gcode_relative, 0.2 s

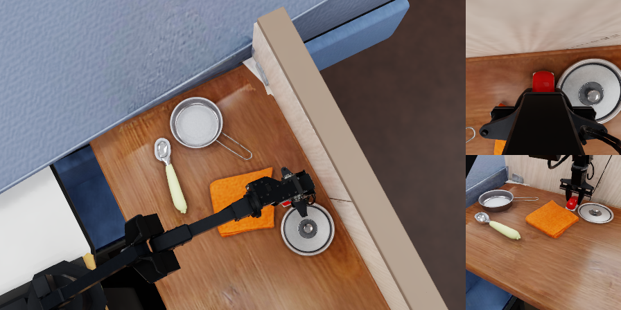R 497 -7 25, 16 1 -99, -5 -100 -1, 29. Camera 309 -111 1356, 8 17 -98, 90 -44 0

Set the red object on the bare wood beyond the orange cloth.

G91 G1 X0.5 Y-0.2 Z0.9 A-0.4 B-0.1 C-0.1 S43.7
